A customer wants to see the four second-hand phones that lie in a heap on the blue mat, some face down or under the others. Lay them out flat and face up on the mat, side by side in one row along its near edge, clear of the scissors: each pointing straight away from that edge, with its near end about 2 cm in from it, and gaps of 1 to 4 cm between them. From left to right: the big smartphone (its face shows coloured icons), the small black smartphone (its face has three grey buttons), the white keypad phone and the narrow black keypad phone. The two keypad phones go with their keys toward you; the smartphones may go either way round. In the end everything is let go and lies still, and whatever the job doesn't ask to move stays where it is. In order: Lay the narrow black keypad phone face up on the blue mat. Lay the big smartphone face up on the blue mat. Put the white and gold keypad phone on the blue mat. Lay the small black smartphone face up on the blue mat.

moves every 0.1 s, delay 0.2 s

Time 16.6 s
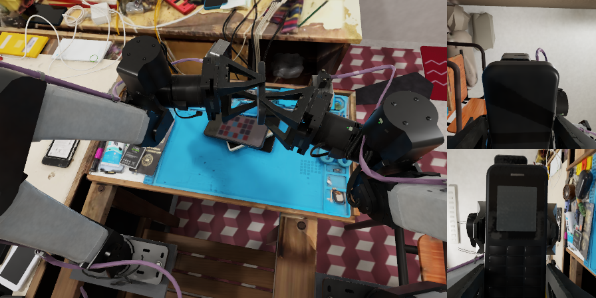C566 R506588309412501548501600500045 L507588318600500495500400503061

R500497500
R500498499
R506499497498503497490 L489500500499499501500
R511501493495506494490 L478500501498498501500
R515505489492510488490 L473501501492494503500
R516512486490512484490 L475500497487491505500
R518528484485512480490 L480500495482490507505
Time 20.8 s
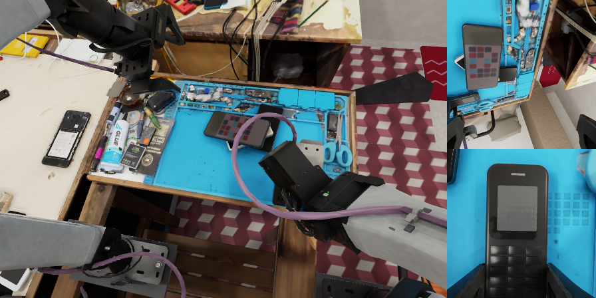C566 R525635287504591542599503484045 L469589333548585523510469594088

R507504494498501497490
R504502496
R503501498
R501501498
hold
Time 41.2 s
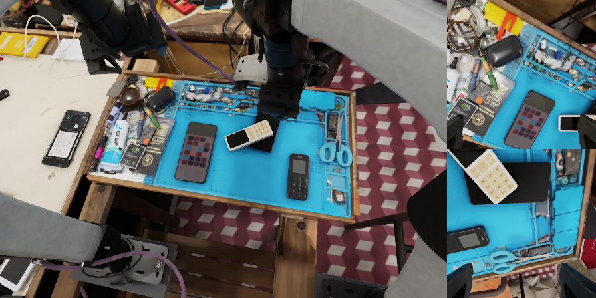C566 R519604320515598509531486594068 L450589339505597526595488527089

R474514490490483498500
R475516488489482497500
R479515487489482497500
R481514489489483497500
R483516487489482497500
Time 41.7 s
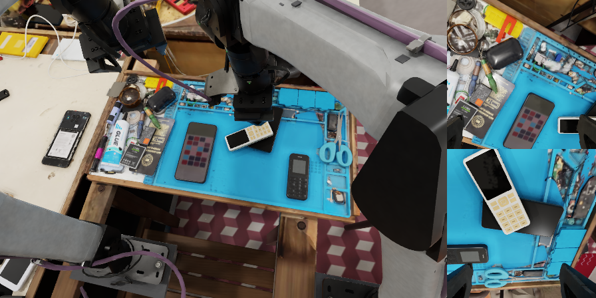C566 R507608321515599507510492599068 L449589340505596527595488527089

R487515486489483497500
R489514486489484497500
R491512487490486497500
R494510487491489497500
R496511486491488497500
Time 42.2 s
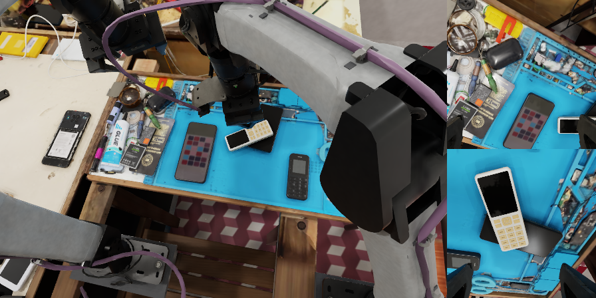C566 R501612322516599504492497600068 L449589340505596527595488527089

R497512486490487497500
R497513487490485497500
R497514487490485497500
R498511486491488497500
R498508487492492498500
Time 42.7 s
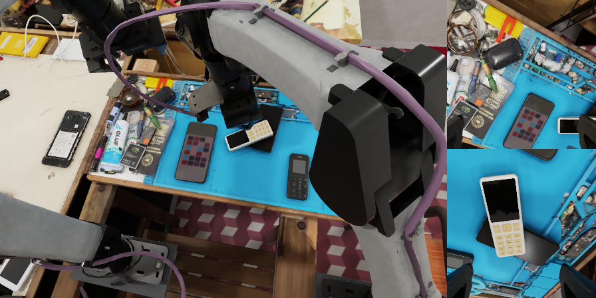C566 R500615322517598502480501598068 L449588340505596527595488527089

R498506488493495498500
R499506488493496498500
R500507487493497498500
R500507486493497498500
R500506488494498498500
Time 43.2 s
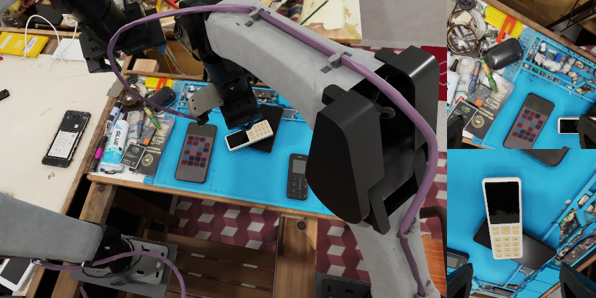C566 R499615322518598502474503596068 L449588340505596527595488527089

R500505490495499498500
R501503494497500499500
R501501498
hold
hold
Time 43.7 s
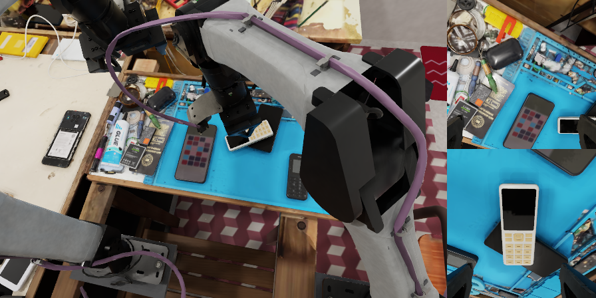C566 R499617318520598496472510595068 L449588340505596527595488527089

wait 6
R503510501
R505521501
R506528502
R502523506503500502500
R500516511505500503500
R499511512505501504500
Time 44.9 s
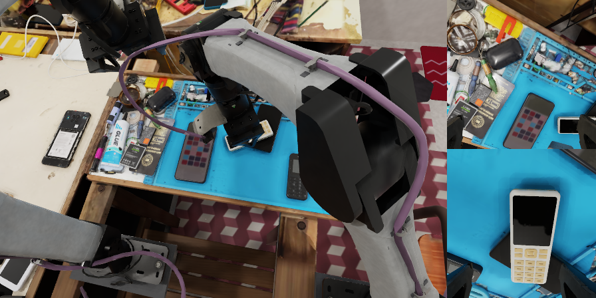C566 R501626315523597491472515595068 L449588340505596527595488527089

R500510511505500503500
R500506509504500502500
R500504508503500502500
R500503508503500502500
R502506506503500502500
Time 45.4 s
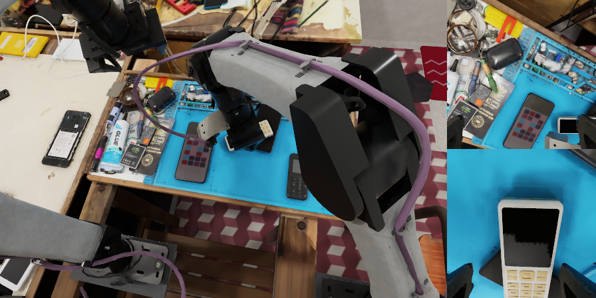C566 R502631316521597493472513595068 L449588340505596527595488527089

R503508505
R502507505
R500502508503500502500
R499499508503500502500
R499498507
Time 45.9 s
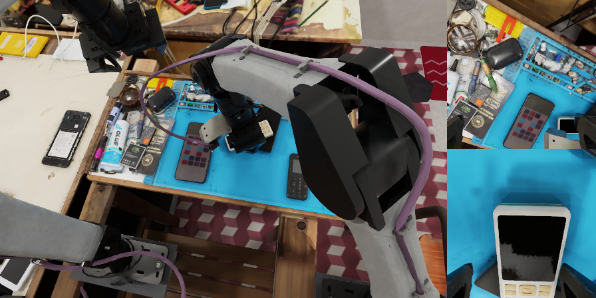C566 R503635316521598493472513595068 L449589340505596527595488527089

R500498506
R500498506
R500498505
R500498503
R499498502
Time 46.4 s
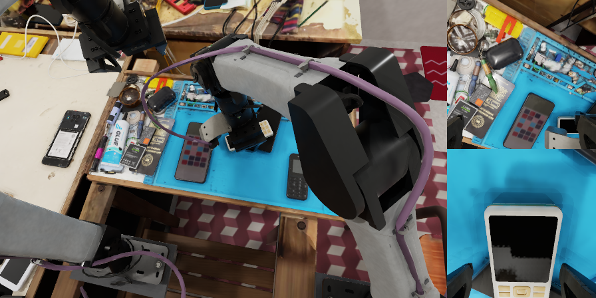C566 R503635317520598494472511595068 L449589340505596527595488527089

R499498501
R500498501
R500497500
R500497500
R500498500
R500498500
R500498500
R500498500
R500498500
R499498500
R500498500
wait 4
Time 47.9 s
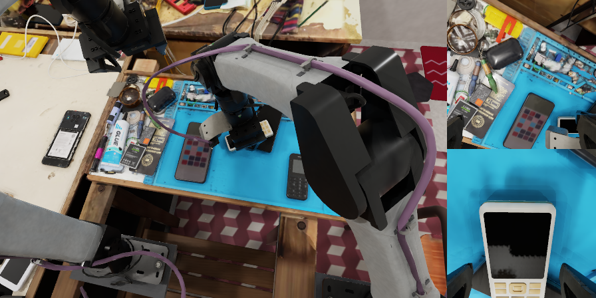C566 R502635318519598495472510596068 L449589340505596527595488527089

hold
R500501499500500500462
R500501500500500500462
R500501500500500500480
R500500500500500500488
R500500500500500500488
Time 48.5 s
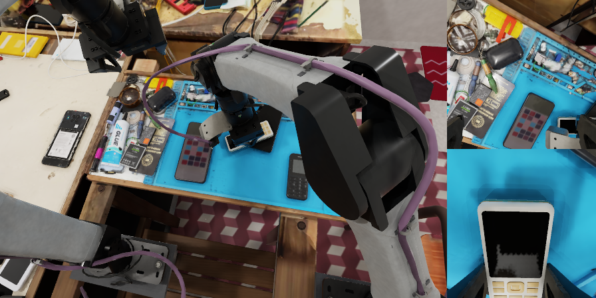C566 R502635318519598496472510596043 L449589340505596527595488527089

R500500500500500500488
R500489500500502500490
R500477500501503500490
R505469500504511502490
R510463501507518504490
R520461501509524505490
R529464499508528505490
R534471499507527505490
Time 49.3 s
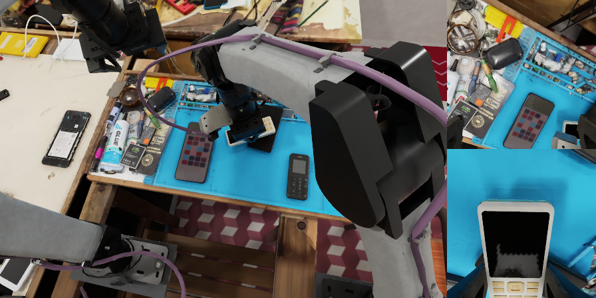C566 R504627318517599498480505598043 L449589340505596527595488527089

R534475501507526505490
R527481502507521504490
R526481503507519504490 L508502499498505501500
R528481503508519504490 L516505497496509501500
R531480504507519504490 L521507496495512502500
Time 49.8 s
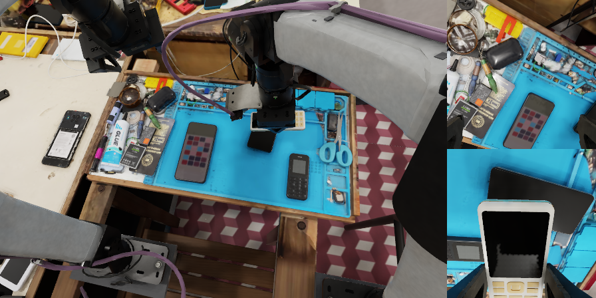C566 R518615317513599503510496599043 L449588340505596527595488527089

R533479504508519505490 L531513493494513503500
R532479505508518505490 L538516491494513503500
R532481503507517504490 L542517490494513503500
R522486504506513504490 L531513493496509503500
R522487504506513504490 L529513494496507503500
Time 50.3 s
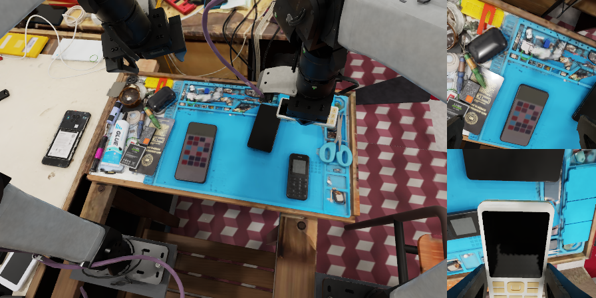C566 R532607316510599508532489594043 L460591338506598521598490514089

R525487503506514504490 L530514494497505503500
R531483505507516504490 L538516493497506504500
R524485506506513503490 L530515494497505503500
R523486505506513503490 L529515496498504503500
R523487504506513504490 L530515496498504503500
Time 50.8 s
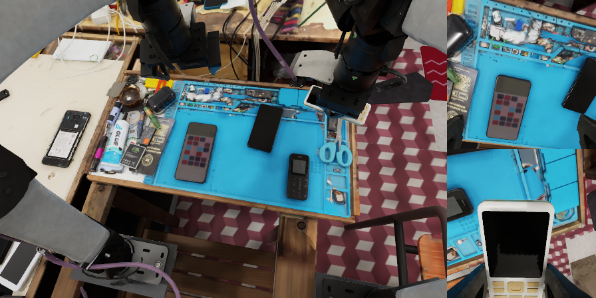C566 R545601316509599513548484586043 L475596335507599516600493502089

R527485504507515504490 L536517496498505504500
R523487504506513503490 L531515496498505503500
R520488504506513503490 L530517495498505504500
R519490504506514504490 L530517495498504504500
R523488504507516504490 L535519495498505504500
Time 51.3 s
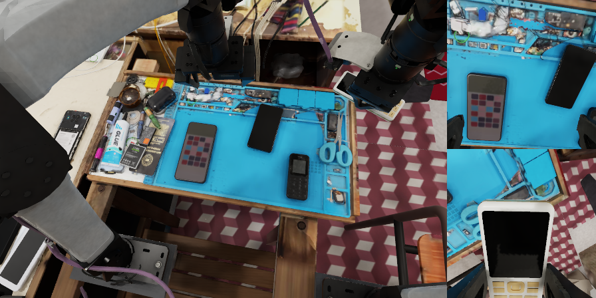C566 R555595316509598518562480576043 L488601332505599512600495494089

R520489505506514504490 L529517494498505504500
R516490505507513504490 L527520493498505505500
R513492506507513504490 L527520495498506505500
R514491506508514504490 L530522495498507505500
R512491507508514503490 L526521493498506505500
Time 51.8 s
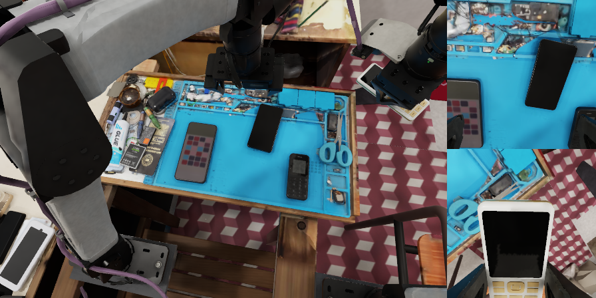C566 R564592315509597521574479564043 L501606331504599510599497486089

R508493509508513503490 L518522493497506506500
R505495510508511503490 L511520495497506506500
R504497510507511503490 L508519497498506506500
R504497510507510502490 L506518496498507506500
R503496510507509502490 L505516495498507506500
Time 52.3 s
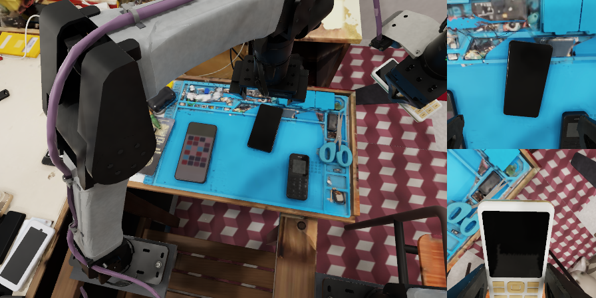C566 R567590314510596524582478553043 L512612329503600508598499478089

R503496510507507501490 L504514496498507506500
R503495510507507501490 L503514496498506505500
R504495510507507501490 L502514496498506505500
R504495510506507501490 L502515495498506506500
R504496510506506501490 L502513496498505505500
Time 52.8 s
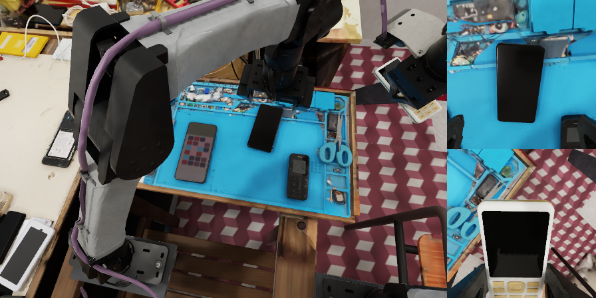C566 R568590314510596526586478546043 L515616329501600506596501473089

R503496510505505501490 L500511496499504505500
R502496510505504501490 L497509496499503504500
R502496510505503501490 L496508496499502504500
R502496510505503500490 L496508496499502504500
R501497509504502500490 L496508496499502504500
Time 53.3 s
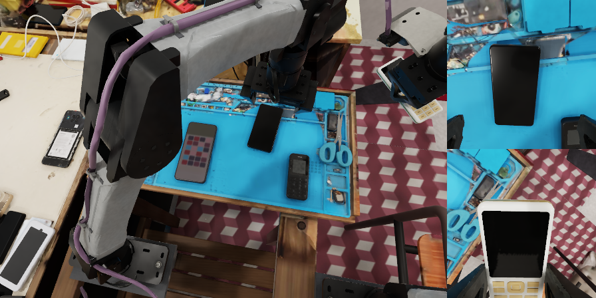C566 R568590315511596527588478542043 L517617329500600506595502470089

R501497507503501500490 L497508496499502504500
R500498505 L497507496499502503500
R500499503 L497506497498501503500
R500499502 L497504498
L498502499
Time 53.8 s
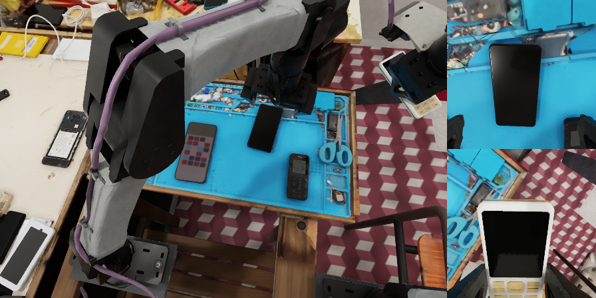C566 R569589317511595530589477540043 L516618328498600506595504468089

hold
L501497501
L501497501
L501497501
L501497502
L501497502
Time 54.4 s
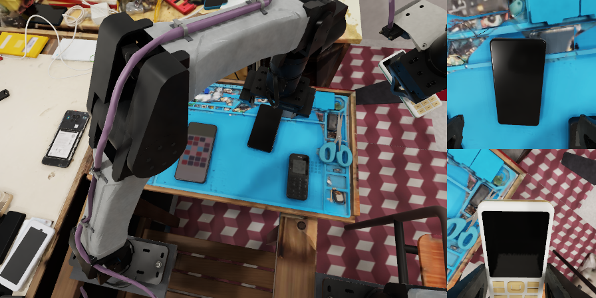C566 R569589317511595531589477540043 L516620327495600504595506468089

L501497502
L501498501
hold
hold
L498510501500500498500
